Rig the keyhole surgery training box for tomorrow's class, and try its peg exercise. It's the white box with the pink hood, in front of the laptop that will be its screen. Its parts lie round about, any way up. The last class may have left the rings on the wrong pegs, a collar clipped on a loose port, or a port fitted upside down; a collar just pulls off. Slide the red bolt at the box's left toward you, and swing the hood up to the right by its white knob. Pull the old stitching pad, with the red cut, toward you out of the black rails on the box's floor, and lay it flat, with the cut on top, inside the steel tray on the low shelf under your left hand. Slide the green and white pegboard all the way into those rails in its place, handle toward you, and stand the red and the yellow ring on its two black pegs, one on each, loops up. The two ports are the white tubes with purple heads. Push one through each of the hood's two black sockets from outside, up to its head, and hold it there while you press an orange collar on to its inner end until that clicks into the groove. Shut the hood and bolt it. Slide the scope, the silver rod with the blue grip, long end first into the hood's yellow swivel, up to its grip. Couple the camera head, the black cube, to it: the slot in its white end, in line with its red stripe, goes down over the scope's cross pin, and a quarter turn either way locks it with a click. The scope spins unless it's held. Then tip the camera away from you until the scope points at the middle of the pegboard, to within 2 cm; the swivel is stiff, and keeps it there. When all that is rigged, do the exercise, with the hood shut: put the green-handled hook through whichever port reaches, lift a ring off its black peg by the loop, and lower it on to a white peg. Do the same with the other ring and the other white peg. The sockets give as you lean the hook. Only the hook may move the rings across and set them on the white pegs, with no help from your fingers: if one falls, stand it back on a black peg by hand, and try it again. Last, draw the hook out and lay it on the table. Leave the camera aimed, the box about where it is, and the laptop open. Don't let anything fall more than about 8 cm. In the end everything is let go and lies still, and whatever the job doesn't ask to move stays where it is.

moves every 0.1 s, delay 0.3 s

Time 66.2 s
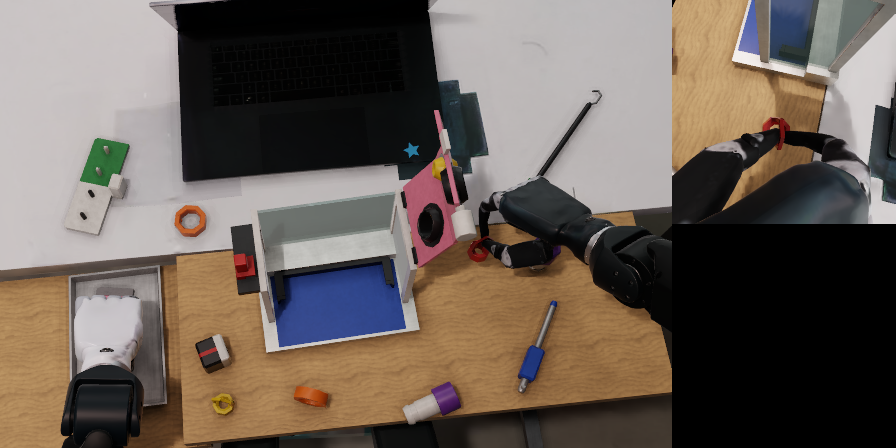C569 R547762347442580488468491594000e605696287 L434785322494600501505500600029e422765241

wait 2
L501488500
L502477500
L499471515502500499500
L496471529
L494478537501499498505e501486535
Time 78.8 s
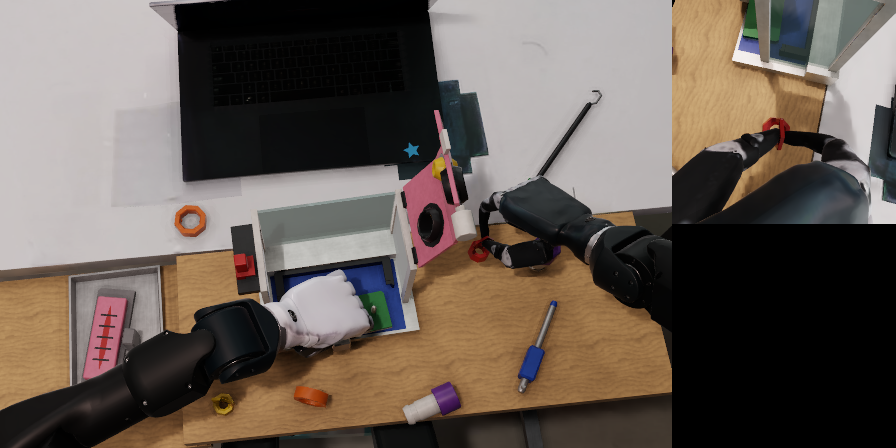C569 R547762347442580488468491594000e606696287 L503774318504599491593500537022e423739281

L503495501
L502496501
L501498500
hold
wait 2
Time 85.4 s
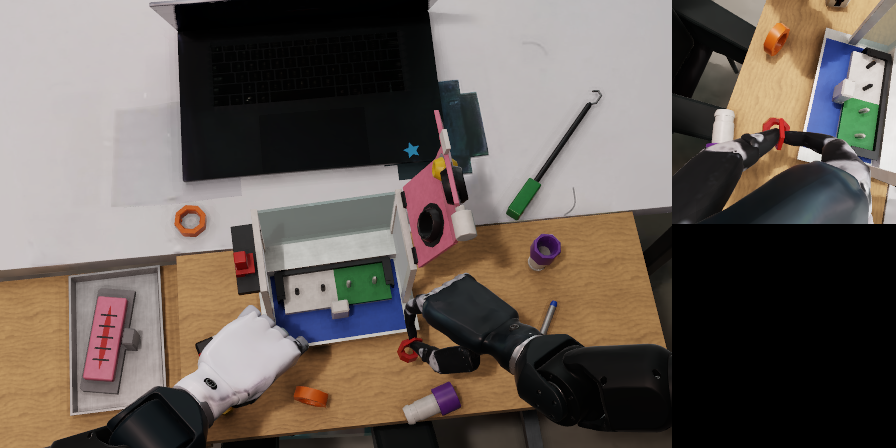C569 R522761314444582486462490592000e605697286 L484760306519598507573481565026e405743264

R469499507503494498500 L470509485499487504500e503521465
R472500509503495498500e468490519 L475508486499488503500e505520468
R474500514503496498500e467488518 L476510484499489503500
R475499522505496498500 L472511484500487504500
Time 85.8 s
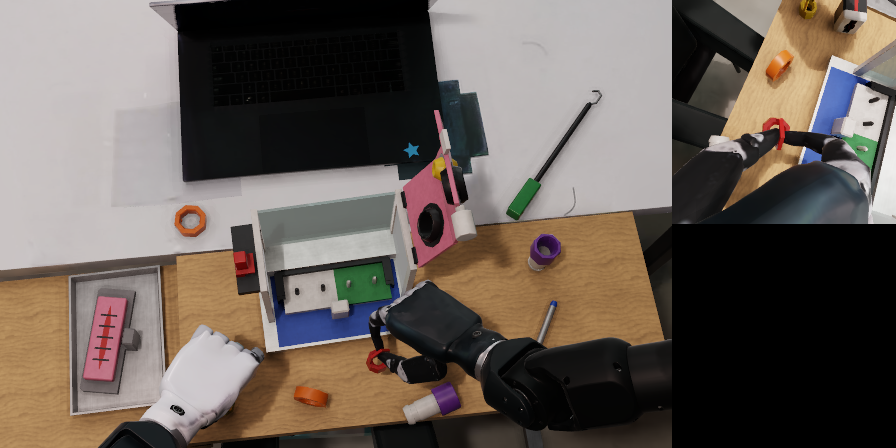C569 R512761312448584484454489588000e597696292 L471762303511599511561485578026e404750253

R478498521504497499500 L476510485499489504500e508516467
R478500521503501499500 L486522485498489504500e523525462
R476500524502505499500e468496511 L495532487499486504500
R478500519502504500500e469493510 L501533485497489503500
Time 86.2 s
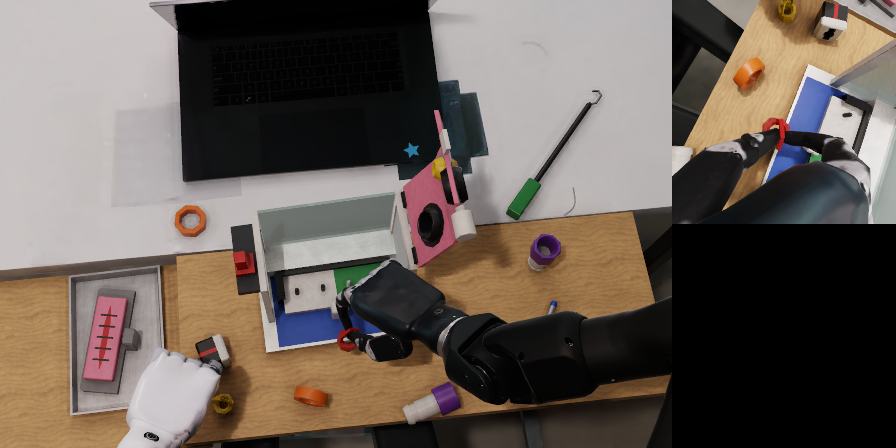C569 R503761319451586485451486586000e586694298 L460765298502599514547487587026e405756241

R479498517503502500500 L505519488496496501500e526517474
R482499516501503500500 L504507494e521512482
R484500515501503500500 L502502497
R486500512500503500500e477492505 L502502497
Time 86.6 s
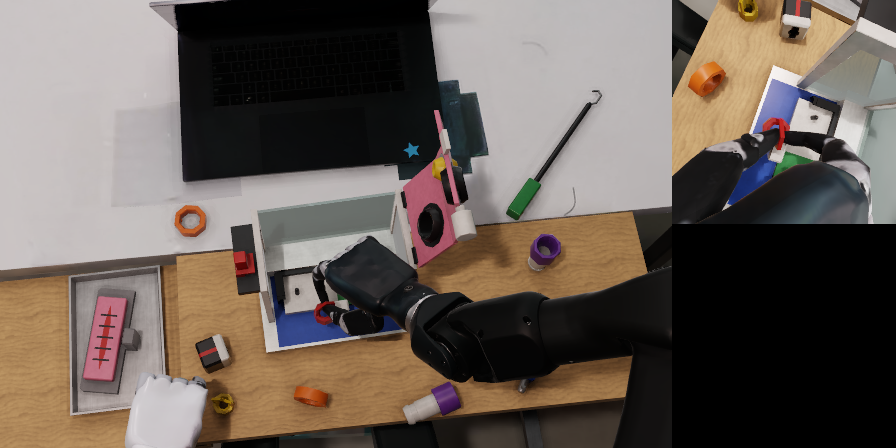C569 R496762327451586490456485588000e576693301 L456773295493599514533489594026e414764229

R490500508e478488505 L502501498e514506489
R490499506502500499500 L502501498e518508487
R491501505 L502501498
R493504504
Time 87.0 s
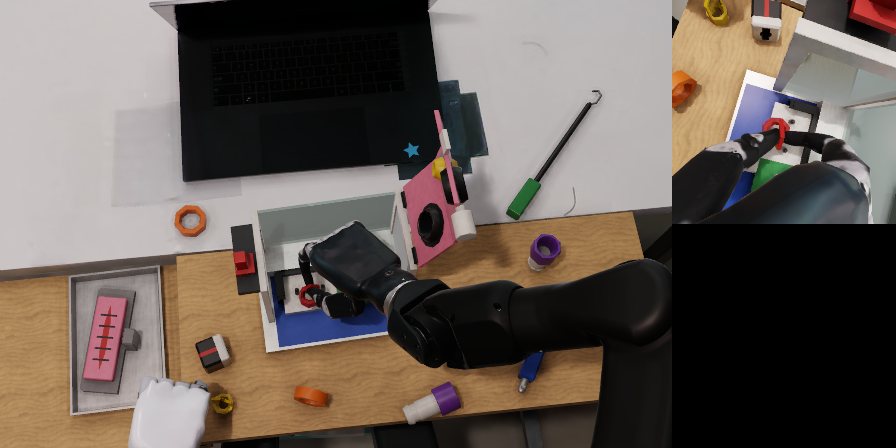C569 R492763332450586492461485591000e569693303 L456774295492599513533490594026e419767225

R495505504500501501500e485495502
R495505503e483494502 Le513505491
R494504503501500499500 Le514505490
R494500503
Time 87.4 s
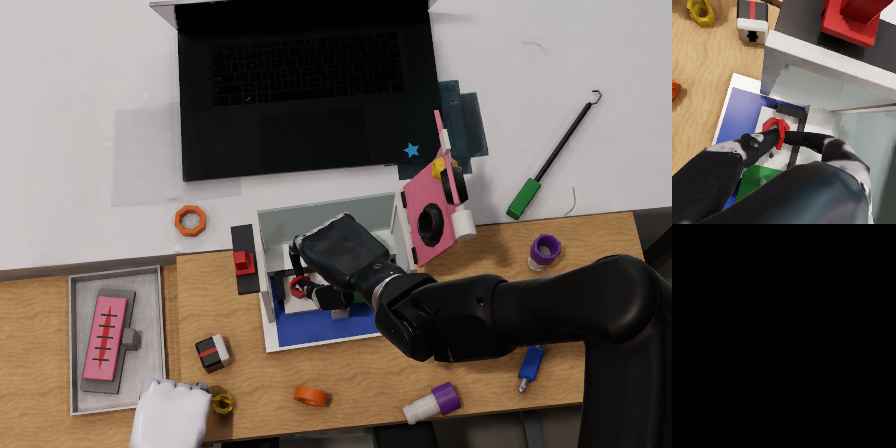C569 R489763335450586494462484591000e565692304 L457775294493599512532490594025e423768223

R496499501
R498499500
hold
R498499500
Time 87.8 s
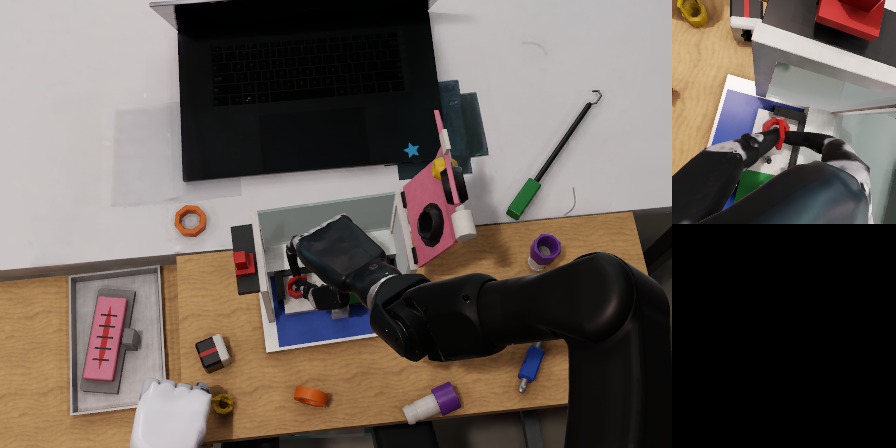C569 R488765336450586494463484592000e561691304 L457775294493599512532491594025e425769222

R498499500
hold
hold
hold
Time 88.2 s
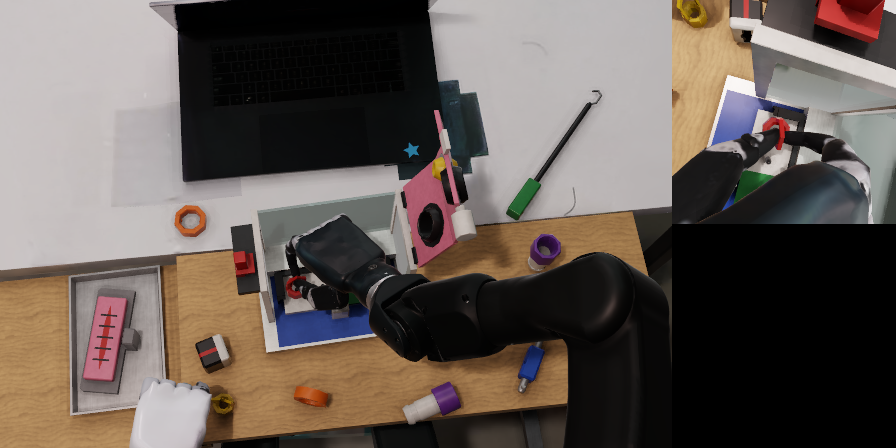C569 R488765336450586494463484592000e561691304 L457775294493599512533491594025e426769222

hold
R501503501500498500500 L505499510
R501504502500497500500 L509498518
R502505501500497500500 L510497521
R502505500 L506497514
R501507499e493498500 L508499506
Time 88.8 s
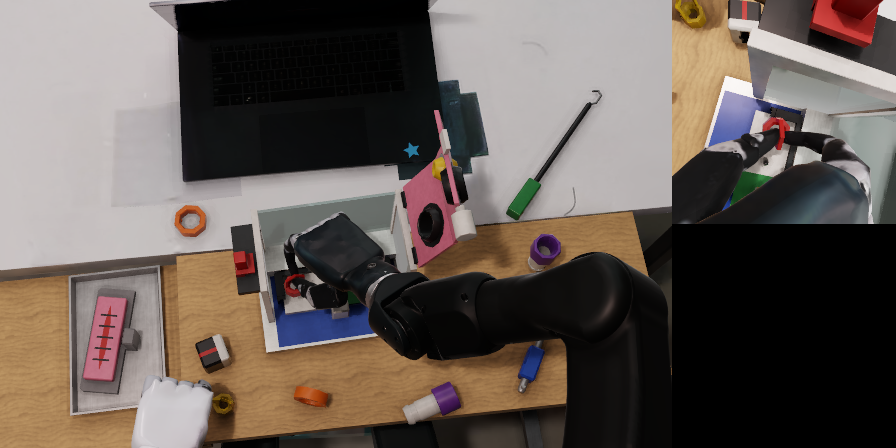C569 R488765336449586495462483591000e560691304 L458775296493599512533491594025e427770223

R501508499e491499501 L510500502e512503502
R499508498 L511501501e513503501
R498503500 L507501500e510502500
R499505499 L506502499e507501499
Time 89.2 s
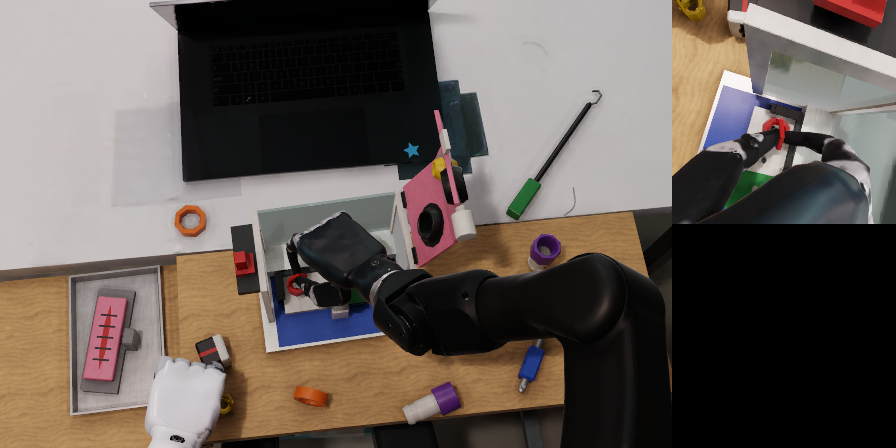C569 R489767337450586493460484590000e560691304 L461774300494599513533490594025e433771227

R500508499 L504502498e505501498
R500509498 L505503498
R500510497 L506503497
R500507497499499500523 L504503498500500500477
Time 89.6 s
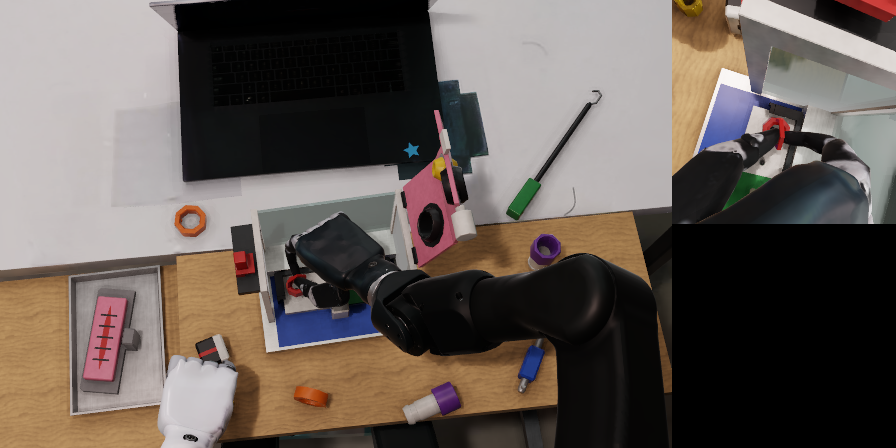C569 R488768337450586494460483590000e558692304 L465774301494599513533489594025e439772226

R500504498499499500523e496500500 L501502499500500500477
R500502499500499500514e496498500
R500502498
R499499499
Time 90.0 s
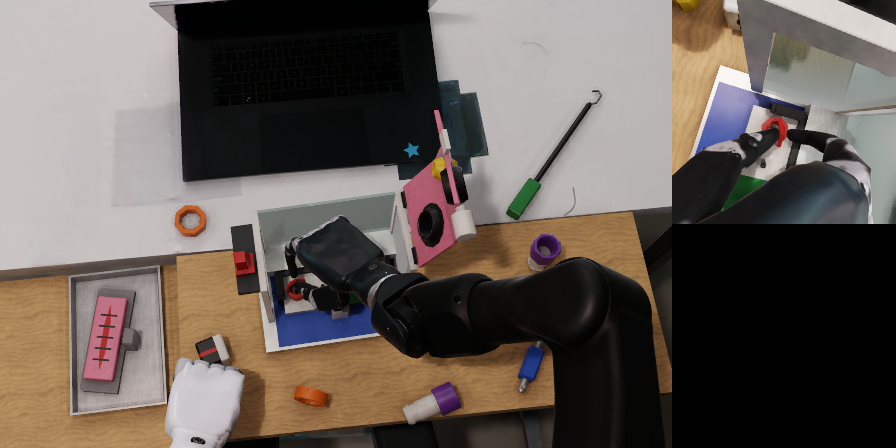C569 R488771337450586493460484590011e558694304 L466775300494599513533489594002e441773225

hold
hold
hold
hold
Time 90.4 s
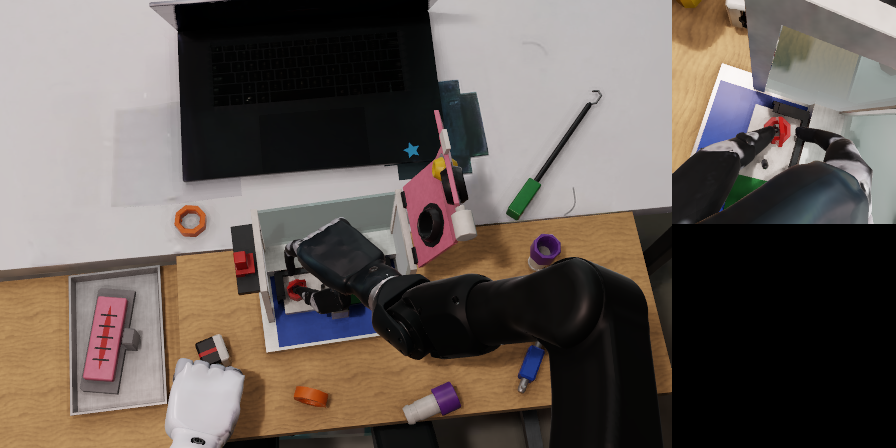C569 R488771337450586493459483590017e557693304 L466775300494599513533489594002e441773225

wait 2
R498490497
R496479495
R502476485500501500500
R510478478
R510488483 Le509501497
R516497484499500499531e506487500 L506492504501503500500e517501504
R524501481499501499531e509489499 L512485508502506500500
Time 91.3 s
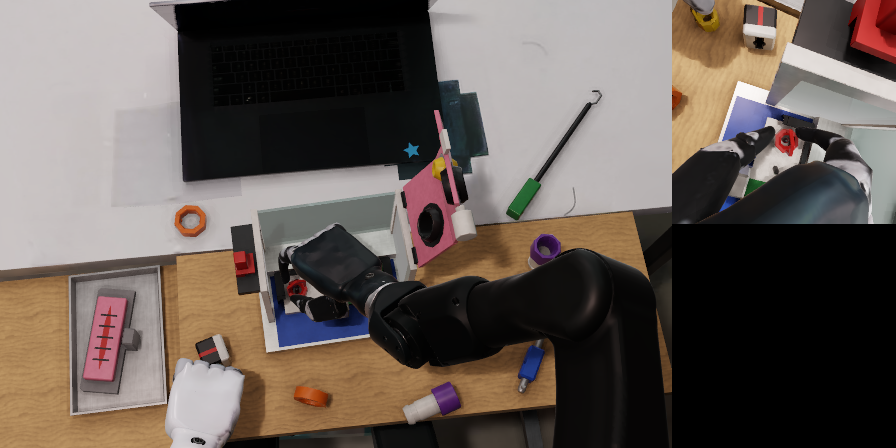C569 R487765331450586492459484590017e557688304 L466775300494599513533489594002e442773225

R527503476498500499516 L516480510503507500500
R530503479498501499505 L522482514504509499500e560496510
R533505481 L529488517503511497500e526496517
R533505482498501499500 L527491519504511499500
